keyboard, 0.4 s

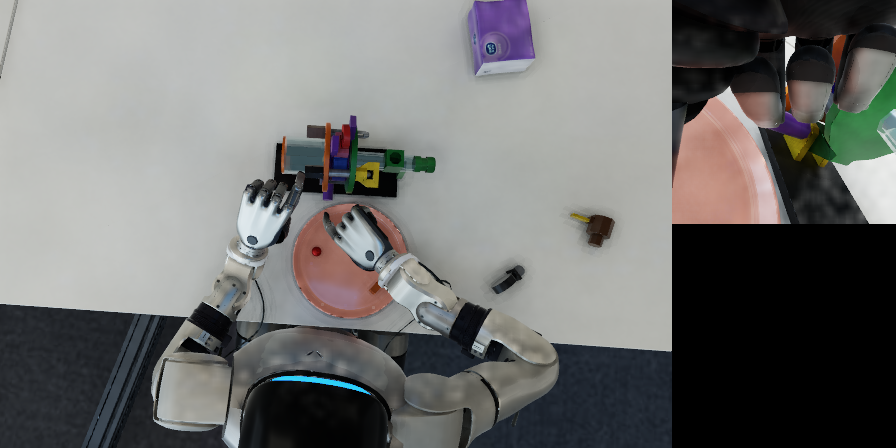R 37 865 102, 16 87 46, 86 11 -51, 84, tips -25 -41 123, -24 -153 117, -1 -82 78, 13 -84 74, 29 -88 66. L -56 768 158, 72 21 66, 9 -97 21, 31, tips 20 68 134, 18 112 133, 20 80 83, 32 82 74, 44 86 63. Camera 899, 0 99 12, 100 0 0

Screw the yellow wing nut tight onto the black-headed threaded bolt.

R> z2 L> d9 f2 w7 x2
